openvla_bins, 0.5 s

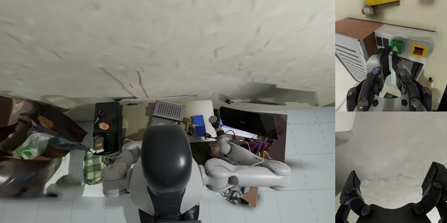R 348 53 1155, -20 -82 54, -59 -34 -73, 120. L 85 130 1264, 11 -12 99, -19 97 14, 0. Camera 1280, -2 -31 -95

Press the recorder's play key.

128 128 128 128 128 128 255 129 132 140 128 128 128 0
